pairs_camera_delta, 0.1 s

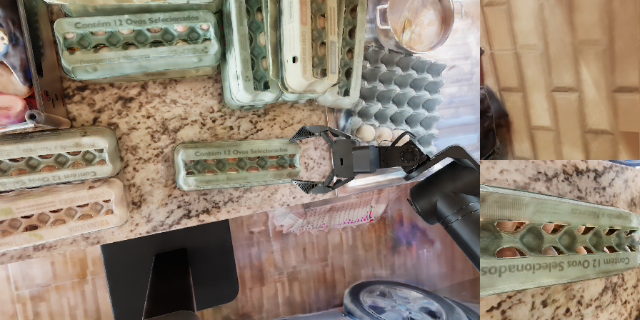R 107 2 683, -85 4 52, -6 -100 -2, 90. L -513 -131 294, 10 -96 24, 96 16 24, 95. Camera 694, 23 4 -97

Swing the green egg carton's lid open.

R: position x=+2 y=+9 z=+1 rotation rx=-1.3 ry=+0.4 rz=+1.4 grip=-11
